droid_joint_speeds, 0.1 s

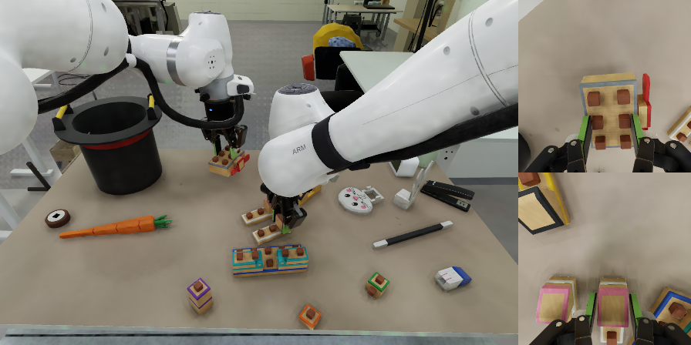R joints 60 9 -20 -128 5 137 101, 411 -59 28, -1 1 -100, -88 -47 0, 37. L joints -28 26 3 -89 -5 115 8, 602 91 104, -3 -6 -100, -47 -88 7, 46. Camera -64 7 562, 78 -1 -62, -1 -100 1

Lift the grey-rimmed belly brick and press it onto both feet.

[0.00, -0.01, 0.00, 0.00, 0.00, -0.01, 0.00, 0.44, 0.23, -0.03, -0.14, 0.29, -0.41, -0.45, 0.47, 0.94]
